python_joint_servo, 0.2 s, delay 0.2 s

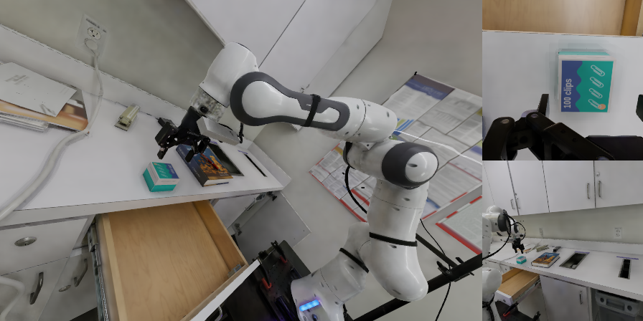R joints 26 35 12 -83 -8 117 38, 572 420 105, -1 0 -100, -2 100 0, 88. Camera 241 692 356, 46 -84 -29, -59 -53 60
arm.servo_j([0.462, 0.606, 0.218, -1.456, -0.135, 2.037, 0.669])
arm.gripper.move(0.088)

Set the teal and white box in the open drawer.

arm.servo_j([0.472, 0.690, 0.197, -1.498, -0.159, 2.169, 0.691])
